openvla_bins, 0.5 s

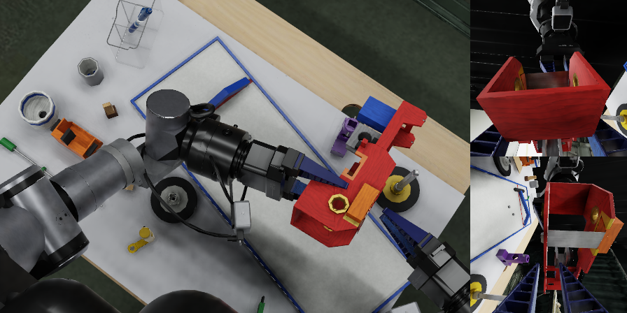R 229 93 1008, -68 -66 32, -7 -38 -92, 30. L 152 56 990, 91 38 -18, 3 36 93, 83. Camera 1197, 0 -24 -97

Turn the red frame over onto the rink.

127 129 132 125 123 135 74 128 128 128 128 128 128 102
